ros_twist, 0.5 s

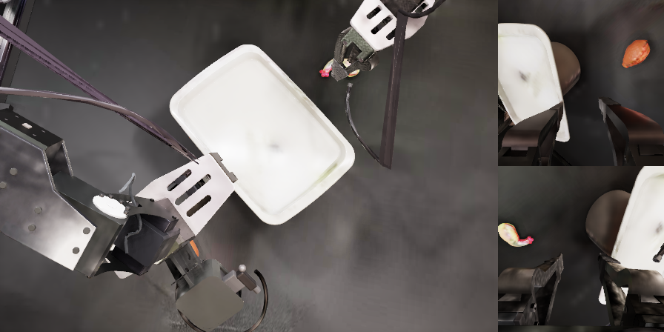R 155 -99 149, -15 38 -91, -78 51 35, 35. L -46 62 155, 37 -15 -92, -62 69 -37, 38. Camera -167 -12 703, 29 3 -96, 13 -99 1

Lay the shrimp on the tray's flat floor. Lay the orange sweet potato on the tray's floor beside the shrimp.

right_twist: {linear: {x: 0.076, y: -0.059, z: -0.046}, angular: {x: -0.15, y: -0.33, z: 0.30}}
right_gripper: {position: 0.050}
left_twist: {linear: {x: -0.090, y: -0.007, z: -0.051}, angular: {x: 0.45, y: 0.00, z: -0.10}}
left_gripper: {position: 0.060}
